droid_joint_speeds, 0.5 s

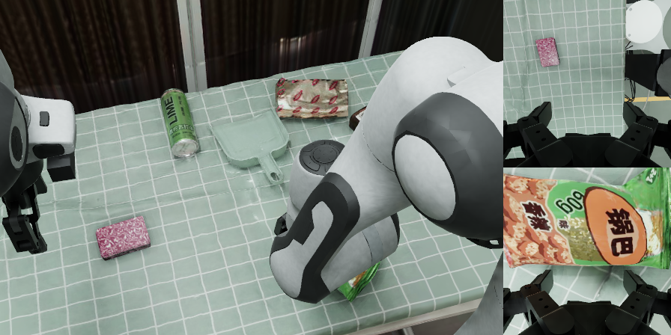R joints 13 8 5 -164 -4 172 36, 330 -135 25, 0 0 -100, -85 -52 0, 85. L joints 0 -41 0 -154 0 112 44, 325 249 314, -1 -1 -100, -100 -1 1, 85. Camera -145 49 1019, 58 -10 -81, -18 -98 0

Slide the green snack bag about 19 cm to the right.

[-0.15, -0.01, -0.12, 0.01, 0.16, -0.02, 0.24, 0.00, 0.00, 0.00, 0.00, 0.00, 0.00, 0.00, 0.00, 0.00]
